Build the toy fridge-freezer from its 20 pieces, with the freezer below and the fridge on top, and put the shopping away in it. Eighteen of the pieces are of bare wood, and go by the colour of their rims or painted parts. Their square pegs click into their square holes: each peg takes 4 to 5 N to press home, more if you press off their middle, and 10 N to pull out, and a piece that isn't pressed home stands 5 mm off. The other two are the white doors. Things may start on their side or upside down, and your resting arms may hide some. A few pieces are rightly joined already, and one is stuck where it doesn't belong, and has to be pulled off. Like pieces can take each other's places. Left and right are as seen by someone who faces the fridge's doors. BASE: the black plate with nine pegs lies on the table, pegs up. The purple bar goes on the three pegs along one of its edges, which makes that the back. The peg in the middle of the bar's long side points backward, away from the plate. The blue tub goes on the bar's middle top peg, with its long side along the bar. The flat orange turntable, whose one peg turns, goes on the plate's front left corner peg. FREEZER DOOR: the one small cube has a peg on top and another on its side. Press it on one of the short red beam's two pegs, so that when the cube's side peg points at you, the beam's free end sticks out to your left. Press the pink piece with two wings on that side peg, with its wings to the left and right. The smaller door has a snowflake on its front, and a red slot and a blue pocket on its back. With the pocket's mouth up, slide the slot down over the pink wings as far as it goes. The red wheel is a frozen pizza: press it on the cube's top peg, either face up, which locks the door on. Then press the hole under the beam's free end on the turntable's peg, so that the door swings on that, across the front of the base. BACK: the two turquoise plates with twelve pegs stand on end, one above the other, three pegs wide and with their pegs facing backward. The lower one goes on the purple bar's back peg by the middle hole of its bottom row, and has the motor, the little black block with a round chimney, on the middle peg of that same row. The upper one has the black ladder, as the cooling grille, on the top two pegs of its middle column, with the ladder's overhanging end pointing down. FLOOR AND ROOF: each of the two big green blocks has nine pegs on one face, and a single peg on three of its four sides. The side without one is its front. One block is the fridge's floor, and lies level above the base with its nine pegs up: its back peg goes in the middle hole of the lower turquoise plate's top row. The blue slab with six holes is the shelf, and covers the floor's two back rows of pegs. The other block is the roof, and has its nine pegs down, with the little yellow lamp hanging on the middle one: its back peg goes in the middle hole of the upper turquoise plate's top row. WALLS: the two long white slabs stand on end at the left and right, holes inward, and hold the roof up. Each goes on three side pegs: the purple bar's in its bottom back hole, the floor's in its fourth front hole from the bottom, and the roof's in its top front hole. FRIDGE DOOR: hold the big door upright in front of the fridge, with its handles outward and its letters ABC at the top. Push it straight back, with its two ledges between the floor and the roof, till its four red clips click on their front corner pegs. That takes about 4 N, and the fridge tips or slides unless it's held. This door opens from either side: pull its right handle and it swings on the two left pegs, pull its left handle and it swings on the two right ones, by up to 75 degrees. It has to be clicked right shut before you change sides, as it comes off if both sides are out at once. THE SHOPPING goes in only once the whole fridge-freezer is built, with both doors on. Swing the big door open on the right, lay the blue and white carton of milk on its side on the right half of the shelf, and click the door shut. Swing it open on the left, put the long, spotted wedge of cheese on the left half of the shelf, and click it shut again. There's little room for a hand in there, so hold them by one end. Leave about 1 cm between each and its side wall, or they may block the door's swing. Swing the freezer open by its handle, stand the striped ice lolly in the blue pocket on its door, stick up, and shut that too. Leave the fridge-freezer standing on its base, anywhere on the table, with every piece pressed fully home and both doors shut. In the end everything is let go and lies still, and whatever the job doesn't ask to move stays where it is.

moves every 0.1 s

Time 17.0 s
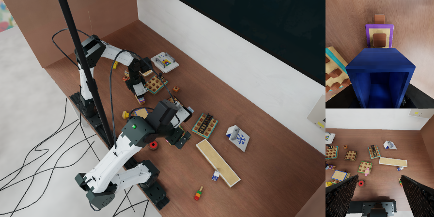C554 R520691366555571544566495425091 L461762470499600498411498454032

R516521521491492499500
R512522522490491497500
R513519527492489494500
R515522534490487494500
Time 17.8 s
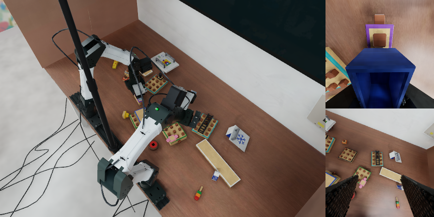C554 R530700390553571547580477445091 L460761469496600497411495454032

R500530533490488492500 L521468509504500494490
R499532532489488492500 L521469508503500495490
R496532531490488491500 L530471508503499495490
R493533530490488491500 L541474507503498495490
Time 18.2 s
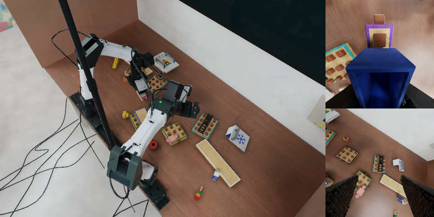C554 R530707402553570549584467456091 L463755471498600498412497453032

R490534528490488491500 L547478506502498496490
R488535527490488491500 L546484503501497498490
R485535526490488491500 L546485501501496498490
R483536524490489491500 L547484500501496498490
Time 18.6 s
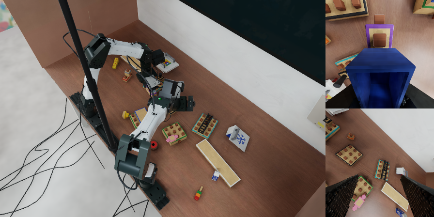C554 R526716416552568552585456472091 L479750473500600499413499451032

R481537522491489490500 L546485497501496498490
R479537520491489490500 L546486496501496498490
R478538518491489490500 L546487494501495498490
R476538515491489489500 L545488491501495497490
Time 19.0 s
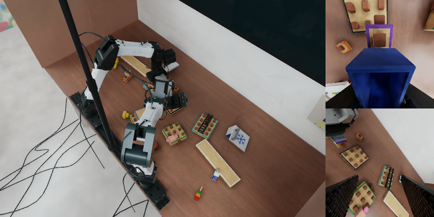C554 R519726426552565556583446486091 L493747471500600499414499448032

R474538512491489489500 L543489489501495497490
R473538510491489489500 L541489487501496498490
R473537508491489489500 L539491486500496498490
R475535504492490489500 L535493485500496498490
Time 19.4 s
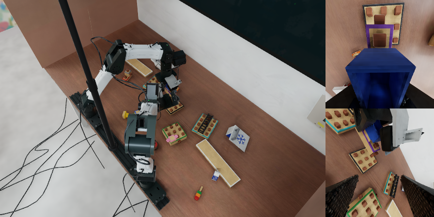C554 R510735433550562560578438499091 L504746468500600499416500446032

R478531500493491490500 L529495486500496498490
R482526497493493491500 L525495487501496498490
R487522496494495493500 L520495489501497498490
R492514495496497495500 L514499492
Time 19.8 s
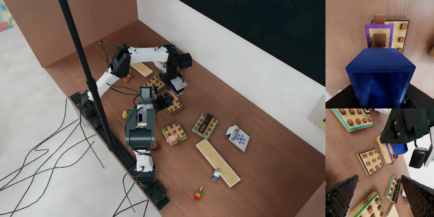C554 R504741435550561561573432507091 L511746464500600499418500443032

R496509494497499497500 L510502493
R497506494498499498500 L507504495
R497506495 L507506494500500500490
R497505496 L506507494
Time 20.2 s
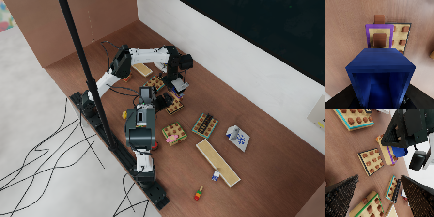C554 R504741435551561561572431508091 L512748463500600499419500442032

R497504497 L506509493
R497503497500500499500 L507507493
R497503498 L507503494
R497504497 L504502495
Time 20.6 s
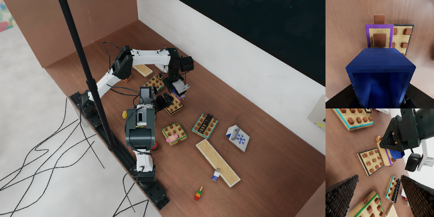C554 R504741435551561561572431508091 L513749463500600499419500441032

R497504497 L502502496
R497504497 L502502496
R497504497 L502502496
R496504497 L502502496
R497505496 L502502496
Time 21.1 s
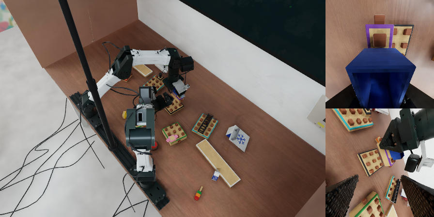C554 R504741435551560562572431508091 L513749462500600499419500442032

R498505496 L502502496
R498505496 L502501497
R498505496
R498505496 L501498500
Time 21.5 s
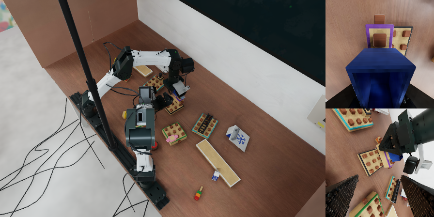C554 R504741436551560562572431508091 L513750461500600499418499442032

R498505496 L501498501
R498505496 L501498501
R499506496 L501498501
R500504497 L501498501
R500503498 L501498501
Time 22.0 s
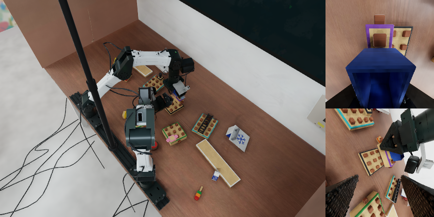C554 R504741435551560561572431508091 L513750461500600499418499442032

R500502498 L501498501
R500502498 L501498501
R500502499 L501498501
R500502499 L501498501
R500502499 L501498501
R500502499 L501498501
R500502499 L501498501
R500502499 L501498501
R500501499 L501498501
R500501499 L501498501
R500501499 L500502500500500500490
L500506499499500500490
L499509498
L496511497498499502490
L493513496498499504490
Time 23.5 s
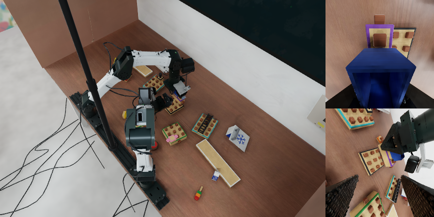C554 R504742435551560561572431508091 L515751462502600499419501442032

L495513496498500503490
L497512496
L498510497499500502490
L498508497
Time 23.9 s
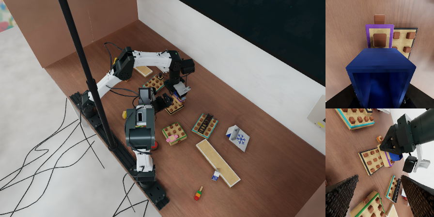C554 R504742435551560561572431508091 L515753462501600499419500442032

L498506497
L497505497
L497505497
L497505497
L497505497
L497505497
L497505497
L497505497
L497505497
L497505497
L497505498
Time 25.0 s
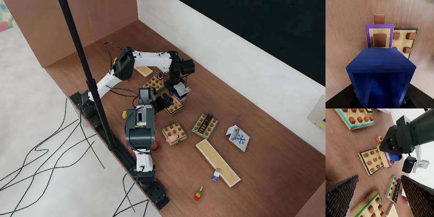C554 R504742435551560561572431508091 L515753461501600499419500442032

L498503498
L499502499
L499502499
L499502499
L499502499
L499502499
L499502499
L499502499
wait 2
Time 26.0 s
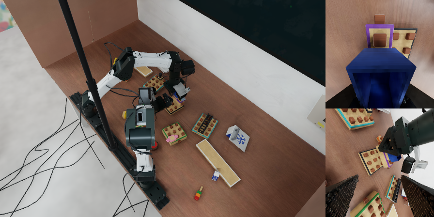C554 R504742435551560561572431508091 L514754461500600499419499442032

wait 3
L499500500
L498500499
L498501499
L500501499
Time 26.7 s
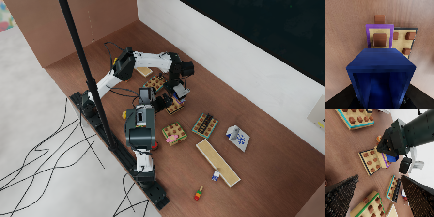C554 R504742435551560561572431508091 L513755460499600498419498442032

hold
L501498500
L501499500
hold
L501499500
L501500499
hold
L500500500
L500501500
L500501501
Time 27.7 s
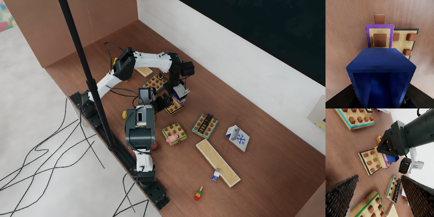C554 R504742435551560561572431508091 L514756460500600498419499442032

L500501500
hold
L500502499
L500502498499500499490
L499503499500500500490
L497501501501500501490
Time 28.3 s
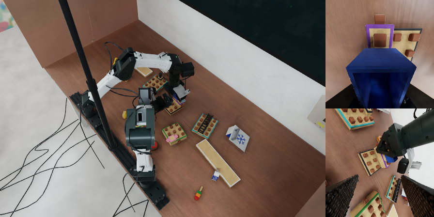C554 R504742435551560561572431508091 L514757460500600498419499441032

L499498501
L499499501
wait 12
L495511501500500503490
L491524501500499506490
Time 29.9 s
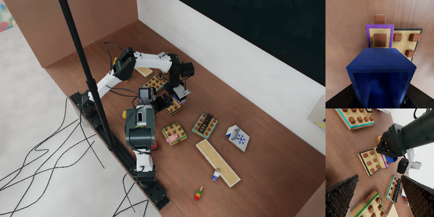C554 R504742435551560561572431508091 L514757460500600499419500441032

L488529501500499508490
L485534501500499510490
L483538501500499512490
L480542501500499513490
L479547502500499514490
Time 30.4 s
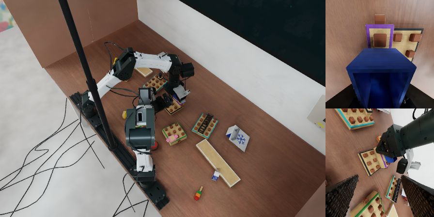C554 R504742435551560561572431508091 L514758460501600499419500441032

L476551502501499516490
L477549502501499515490
L478546502500499514490
L478546502500499514490
L478546502500499514490
L485530501500499510490
L493515500499499505490
L498506500499500502490
L502498499498500499490
L502499499
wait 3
L500493502499499500522
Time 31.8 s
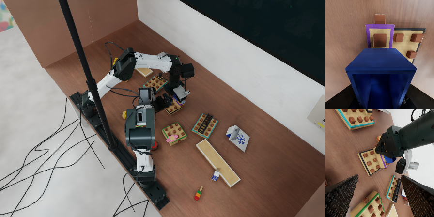C554 R504742435551560561572431508091 L514758460500600499419500441032

L499486504499499500522
L501487504500499500518
L507487505500499497500
L509488506500499496500
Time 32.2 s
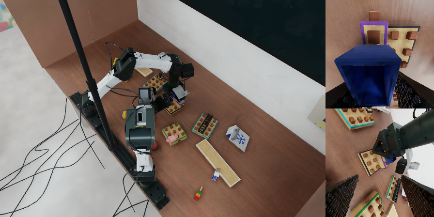C554 R504742435551560561572431508091 L512757460497600499419497441052

L508490505500499496500
L508490505500499496500
L508490505500499496500
L507490505500499497500
L507490505500499497500
L508490505500499496500
L508491505500499496500
L508491505500499496500
L507491504500499497500
L507491504500499497500
L507491505500499496500
L508491505500499496500
L507491504500499497500
L507491504500499497500
L507491504500499496500
L508491504500499496500
L507491504499499497500
L507491504499499497500
L508491504500499496500
L508491504500499496500
L507491504499499497500
L506491504499499497500
R503486496502502502500 L508485504499499496500
R507472493503505504500 L508478504499499496500
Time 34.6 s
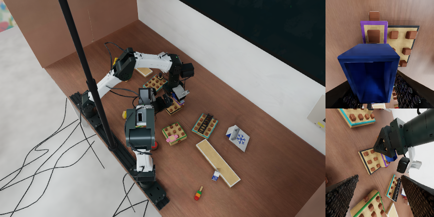C554 R504742433551563559572431510091 L512756460496600499419496441052

R509457494507506506500 L509473504499499495500
R513450494513510509500 L509469506499499495500
R517451490515514512500 L507467507499499495500
R517460485513514514500 L505472521499497494500
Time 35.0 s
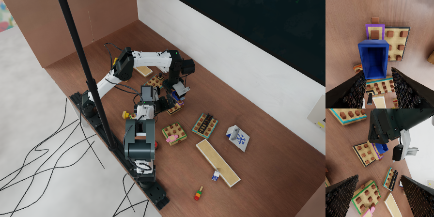C554 R508733425553565555577436501091 L512750460496600499419497441052

R516465487513514514500 L501480535498496493500
R512467492513512513500 L498485542497496494500
R511468492512511512500 L496488546496496493495
R512468491512511512500 L498492544496496493495
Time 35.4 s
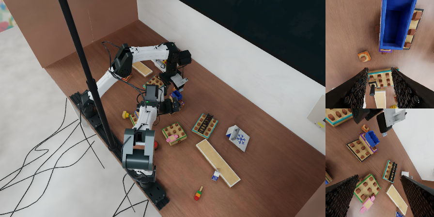C554 R513728418553568551583445487091 L509748473499600498423498436049

R512468490512510512500 L498497540495496494500
R513467490512511512500 L500498542494494493492
R513467488512511512500 L500500543493493492492
R511468490512510511500 L499501539492493492500
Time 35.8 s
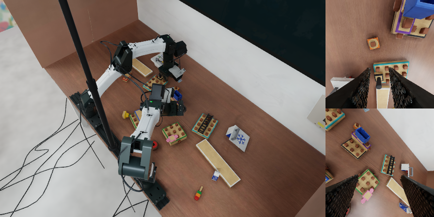C554 R517723411552571547585455474091 L507748487504600495429500430040

R506474497511506508500 L504502527490489491500
R502479504509503505500 L509503514489486490500
R500484506507501503500 L517501494489487489493
R501485506506500502500 L520498482491489490493
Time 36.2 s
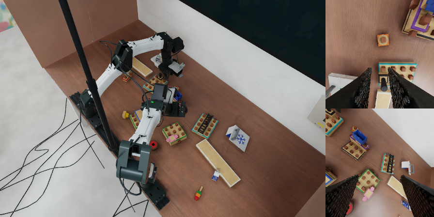C554 R518721410551572548586460469091 L509751491512599489437499422035

R501485506505500501500 L516494476492491493500
R502484505505500501500 L517483477495493492500
R502484505505500501500 L518475479497494490500
R502484505505500501500 L515473487497495491500
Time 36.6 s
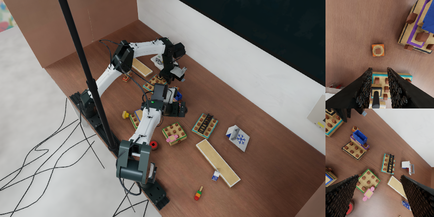C554 R518721410551572548586460469091 L511753484514598486442496418034

R501486505505500501500 L512478493498496492500
R501488505504500501500 L512484496498497493500
R501490504503500501500 L512487496499498493500
R501492504503500501500 L512488495499499493500
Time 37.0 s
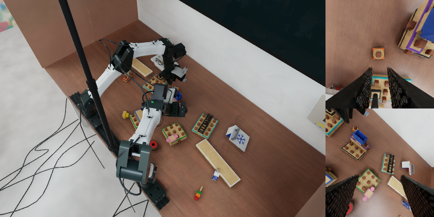C554 R518721410551572548586460469091 L513754483516598486444497417034

R501493503 L511489494499499494500
R501495503502500502500 L512487494499499494500
R501495503 L511485496499499493500
R501495503 L509485498499499494500
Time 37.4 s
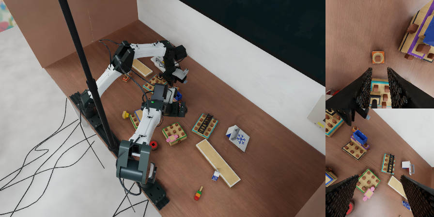C554 R518721410551572548586460469091 L514756482517598486444498417034

R501495503 L507483499498499495500
R501495503 L508481499499499494500
R501495503 L508480500499499494500
R501495503 L508481499499500494500
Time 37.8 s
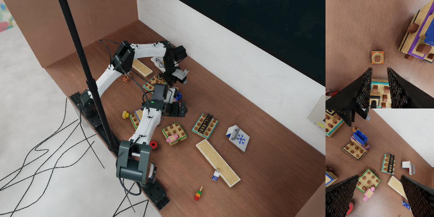C554 R518721410550572548586461469091 L514756481517598486445498417034

R501495503 L508481500499500494500
R501495503 L508481500499500494500
R501495503 L508481499499500494500
R501496502 L508481500499500494500
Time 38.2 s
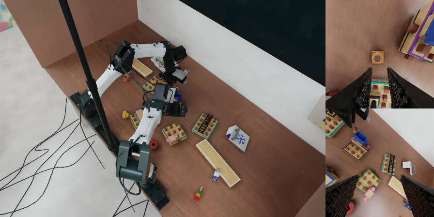C554 R518721410549572548587462468091 L514756481517598486445498417034

R501496501 L508481499499500494500
R501496501 L508481500499500494500
R501496501 L508481500499500494500
R500496502 L508481500499500494500
R500496501 L508481499499500494500
R500497501 L508481499499500494500
R500498501 L507481500499500494500
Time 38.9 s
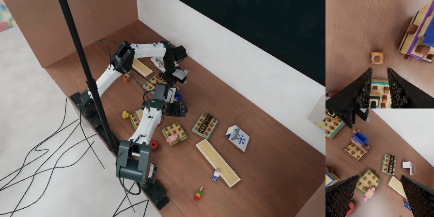C554 R518721411549572549587462468091 L514756481518597485445497417034

R500498501 L507481501500500495500
R500498501 L507482501500500495500
R500498501 L507482501500500495500
R500498501 L507482502500499495500
R500498501 L507482501500500495500
L507482501500500495500
L507482502500500495500
L507482501500500495500
L507482502500500495500
L507482502500500495500
L507482502500500495500
L508482502500499494500
L508482502500499494500
L507482501500500495500
L506482502500500495500
L507482502500500495500
L507482502500500495500
L507482502500500495500
L507482502500499495500
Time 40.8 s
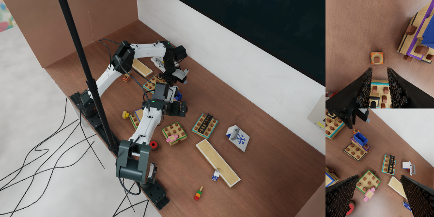C554 R518720411549572549587462468091 L515756481518597485445497417034

L507482502500499495500
L506484502501500495500
L506484502501500495500
L505485502500500496500
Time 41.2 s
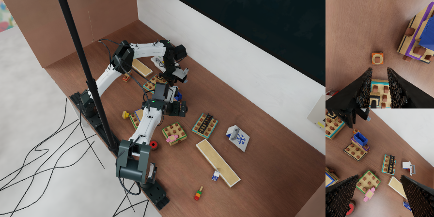C554 R518720411549572549587462468091 L515755481519597485445498417034

L504487502500499496500
L504488502500499497500
L504489502500500497500
L504488502500500497500
L505488502500500497500
L505489503501499496500
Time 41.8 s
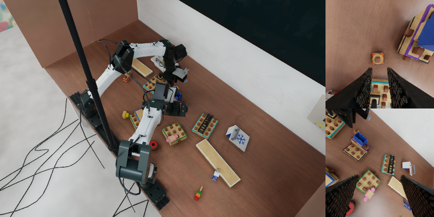C554 R518720411549572549587462468091 L515754481520597485445498417034

L505490503501499496500
L503491502
L502491501
L502491501
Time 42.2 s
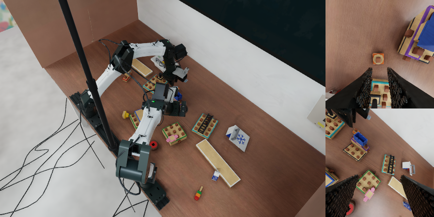C554 R518720411550572549587462468091 L516754481520597485445499417034

L502492501
L502493501
L502493501
L502493501
L502493501
L502493501
L502493501
L502494501
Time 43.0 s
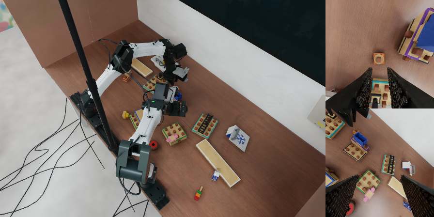C554 R518720411550572549587462468091 L516752481521597485445500417034

L501495501
hold
hold
L503506501499499501500
L508511501499497501500
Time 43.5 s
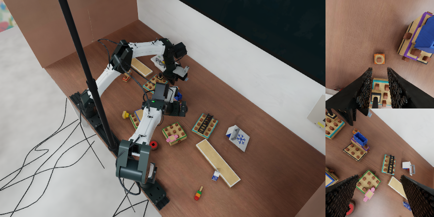C554 R518720411550572549587462468091 L517751481523596486445501416034

L507516500499497501500
L504524498498498503500
L500529496497500505500
L499532495497500505500
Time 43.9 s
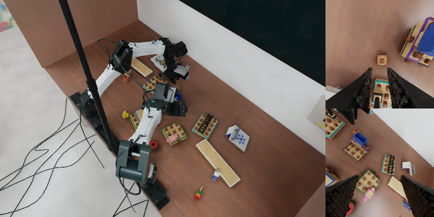C554 R518720411550572549587462468091 L518750482525596487448502415034

L500534494497501505500
L499533494497501505500
L498534493497501506500
L497535493497501506500
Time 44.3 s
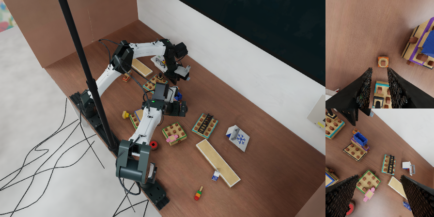C554 R518720411550572549587462468091 L520752482526596487448503415034

L497531493498501505500
L497527493498500505500
L497524494498500505500
L498522495498500505500
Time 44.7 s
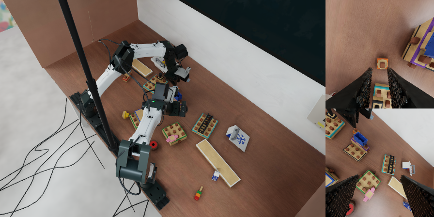C554 R518720411550572549587462468091 L520754481526596487448502415034

L497521496498501505500
L497521496498501504500
L498521496498501504500
L497521496498501505500
L497521496498501505500
L498521496498501504500
L498521496498501504500
L497521496498501505500
L497521496498501505500
L498521496498501504500
L498521496498501504500
L497522496498501505500
L497521496498501505500
L497521496498501504500
L498521496498501504500
L497522496498501505500
L497521496498501505500
L497521496498501504500
L498521496498501504500
L497522496498501505500
L497521496498501505500
L497521496498501505500
L497521496498501504500
L498521496498501504500
L497521496498501505500
L497521496498501505500
L498521496498501504500
L497521496498501504500
L497521496498501505500
L497521496498501505500
L497521496498501504500
L497521496498501504500
L497521496498501505500
L497521496498501505500
L498521496498501504500
L498521496498501504500
L497521496498501505500
L497521496498501505500
L499509498499501502500
L500496500500501501500
L501485502501500499500
L504473505502500496500
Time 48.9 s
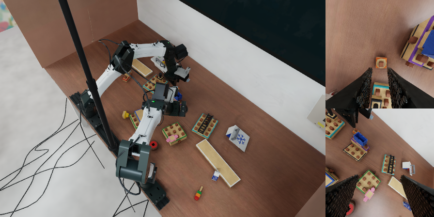C554 R518720411550572549587462468091 L519753481525596486448501415034

L499467506501500497500
L494462505500500499500
L497472505
L501484507
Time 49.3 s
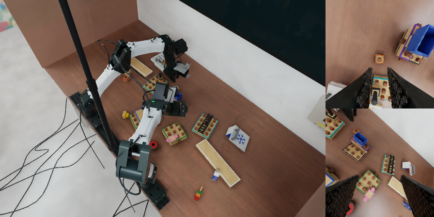C554 R518720411550572549587462468091 L518745480525596486448501415034

L500493507
L499496506
L499496506
L499496506
L499496506
L499496506
L500496506
L500496505
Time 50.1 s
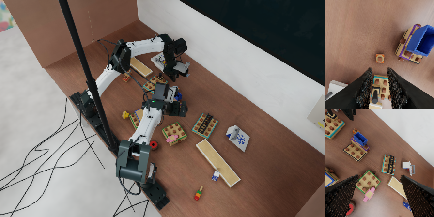C554 R518720411550572549587462468091 L518744481525596486448501415034

L500497505
L500498504
L500498504
L500498504
L500498504
L500498503
L500498503
L500498504
L500498504
L500498504
L500498504
L500498504
L500499503
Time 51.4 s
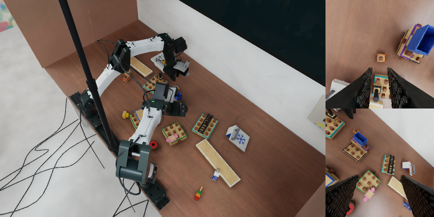C554 R518720411550572549587462468091 L518743482526596486448501414034

hold
hold
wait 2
L498510499500501502500
L496517499499501504500
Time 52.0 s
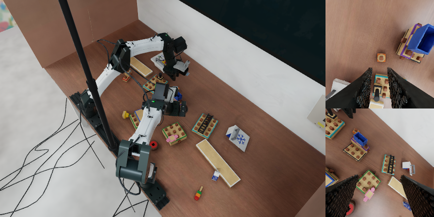C554 R518720411550572549587462468091 L518743482526596486448502415034

L494522499498500505500
L493526499498500506500
L492529499498500507500
L491532498497500507500
L491535498497500508500
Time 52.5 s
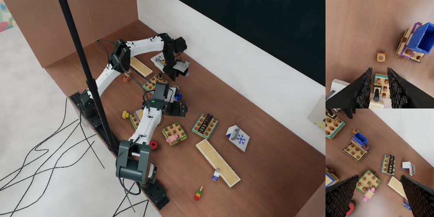C554 R518720411550572549587462468091 L517744482525596486447501415034

L492533499498500507500
L496529498498500506500
L498527497499500505500
L500525497500500504500
